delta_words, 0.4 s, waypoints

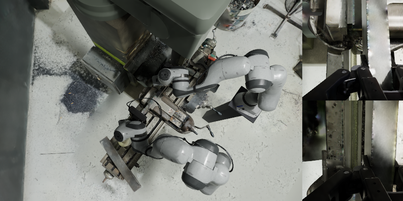R 112 1323 375, 11 99 13, 79 -1 -61, 25. L -65 1323 146, 35 82 45, 79 0 -61, 26. Camera 1410, 0 98 18, 100 0 0

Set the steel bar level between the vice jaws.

R left 13 up 8 away 14 tipaway 0 close 25 L left 13 up 7 away 14 tipaway 0 close 26
